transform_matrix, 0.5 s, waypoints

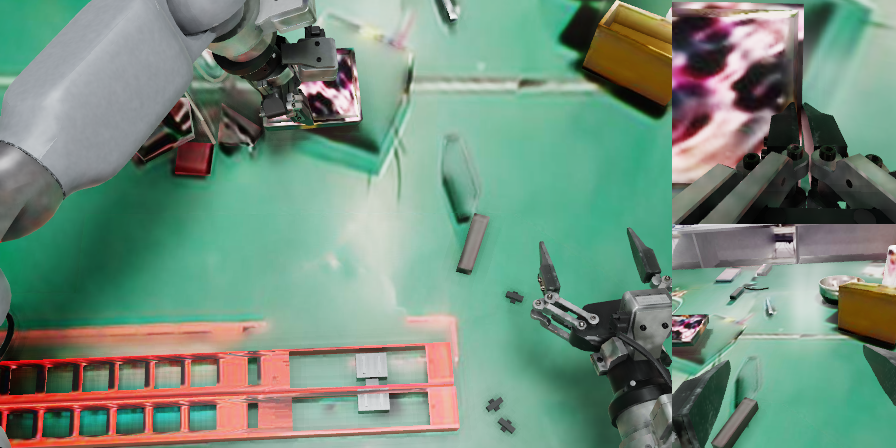R 428 -221 168, 96 13 -25, 15 -99 4, 88. L 630 65 48, 3 -34 -94, -100 -9 0, 6. Camera 116 32 991, 37 0 -93, 0 -100 0
right matrix: 0.241 0.148 0.959 0.428 0.077 -0.988 0.133 -0.221 0.968 0.042 -0.249 0.168; gripper: 0.088
left matrix: 0.084 -0.996 0.030 0.630 -0.938 -0.089 -0.336 0.065 0.337 0.001 -0.941 0.048; gripper: 0.006

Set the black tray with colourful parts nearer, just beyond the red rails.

left matrix: 0.388 -0.911 0.141 0.525 -0.855 -0.413 -0.315 0.016 0.345 0.002 -0.939 0.050; gripper: 0.000
